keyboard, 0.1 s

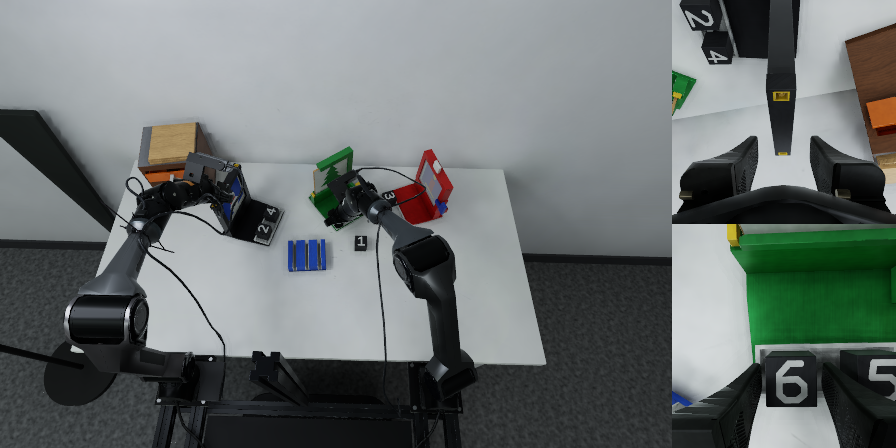R 28 969 542, -19 94 28, 83 0 56, 48. L -286 796 529, 20 74 64, -95 -1 31, 43. Camera 1001, 1 88 47, 100 -1 0

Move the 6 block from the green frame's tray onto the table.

R> a1 r1 x42
